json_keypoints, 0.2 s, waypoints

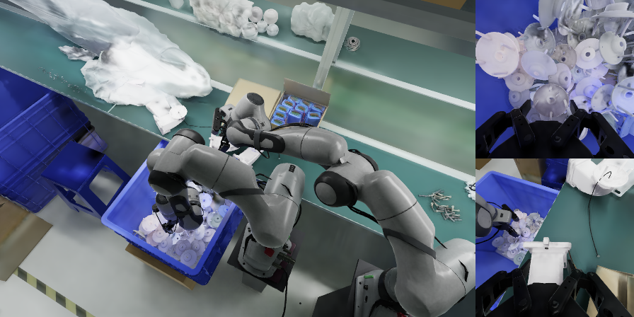R 288 595 433, -17 40 -90, 92 39 0, 80. L -60 659 123, 0 0 -100, 93 -36 0, 88. Camera -329 188 1528, 46 23 -86, 45 -89 0
{"right": {"points": [308.6, 547.1, 540.9, 242.0, 575.1, 432.8, 334.3, 614.2, 432.5]}, "left": {"points": [-60.2, 658.7, 243.2, -9.8, 639.6, 123.0, -111.1, 678.2, 123.3]}}

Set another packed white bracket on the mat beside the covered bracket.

{"right": {"points": [309.2, 547.7, 545.3, 244.2, 576.7, 437.3, 333.0, 614.0, 436.9]}, "left": {"points": [-60.5, 658.8, 243.2, -9.8, 639.7, 123.1, -111.1, 678.2, 123.2]}}
